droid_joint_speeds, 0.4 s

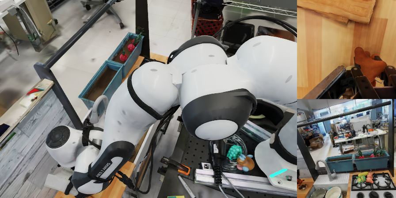R joints 25 66 0 -82 -1 149 106, 624 289 162, 1 1 -100, 98 17 2, 31. Camera 286 422 1017, 25 -55 -80, -91 -41 0

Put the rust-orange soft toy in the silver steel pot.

[0.00, -0.09, 0.00, -0.07, 0.01, -0.03, 0.00, 1.00]
